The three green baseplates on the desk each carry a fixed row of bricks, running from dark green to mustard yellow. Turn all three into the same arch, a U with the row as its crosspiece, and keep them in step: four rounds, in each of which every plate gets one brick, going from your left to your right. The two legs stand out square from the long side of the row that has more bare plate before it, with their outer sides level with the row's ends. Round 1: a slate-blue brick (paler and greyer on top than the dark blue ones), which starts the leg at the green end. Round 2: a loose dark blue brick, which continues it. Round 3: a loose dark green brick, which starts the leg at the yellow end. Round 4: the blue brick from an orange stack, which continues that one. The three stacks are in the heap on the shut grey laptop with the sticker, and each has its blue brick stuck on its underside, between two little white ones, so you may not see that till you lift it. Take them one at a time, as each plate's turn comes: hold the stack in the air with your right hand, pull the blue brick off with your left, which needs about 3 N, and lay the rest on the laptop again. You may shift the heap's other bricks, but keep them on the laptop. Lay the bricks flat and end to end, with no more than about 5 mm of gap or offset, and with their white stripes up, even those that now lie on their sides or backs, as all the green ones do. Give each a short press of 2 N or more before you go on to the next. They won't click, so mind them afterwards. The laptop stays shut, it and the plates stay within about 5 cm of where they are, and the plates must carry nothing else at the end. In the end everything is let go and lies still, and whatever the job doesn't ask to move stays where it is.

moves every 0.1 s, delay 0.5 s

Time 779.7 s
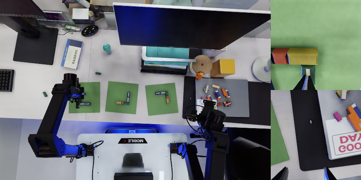C584 R590711239509591540598499481044 L426740264503600499496501600000

L499494502
L500488501
L500491500
L500496499
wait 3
L491491500500499500540
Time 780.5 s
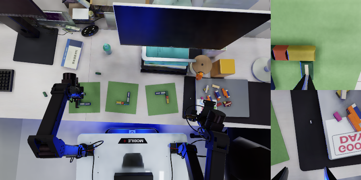C584 R590711239509591540598499481044 L426737265503600500496500600000

L483482500500498500540
L461481499500493501538
L446485498500489501518
L437490497499486501506
L437493498499485500500
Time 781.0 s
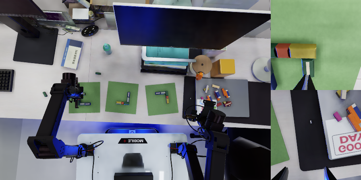C584 R590711239509591540598499481044 L425737264503600499496501600005

L438497498499484500500
L438497498499484500500
L439500499500485500500
L439502498500486500500
